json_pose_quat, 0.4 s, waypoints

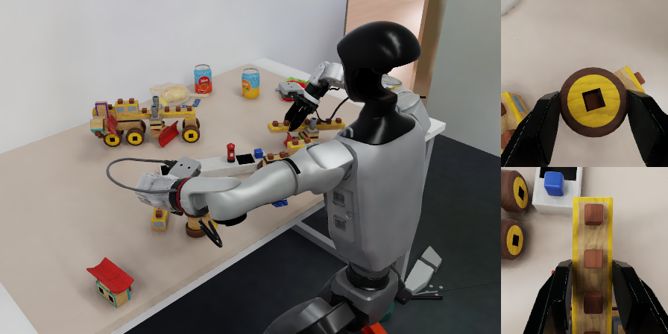R 376 -141 86, 23 54 -81, 93 -36 2, 31. L 255 255 70, 21 -68 -70, -95 -30 0, 52. Camera -525 738 754, 65 -54 -54, -64 -77 -1
{"right": {"position": [0.376, -0.141, 0.086], "rotation": [0.165, -0.784, -0.539, -0.262], "gripper": 0.031}, "left": {"position": [0.255, 0.255, 0.070], "rotation": [0.229, 0.745, -0.545, 0.309], "gripper": 0.052}}

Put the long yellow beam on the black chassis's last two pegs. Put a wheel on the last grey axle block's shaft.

{"right": {"rotation": [0.168, -0.781, -0.540, -0.263], "gripper": 0.017}, "left": {"position": [0.261, 0.262, 0.100], "rotation": [0.231, 0.753, -0.539, 0.297], "gripper": 0.038}}
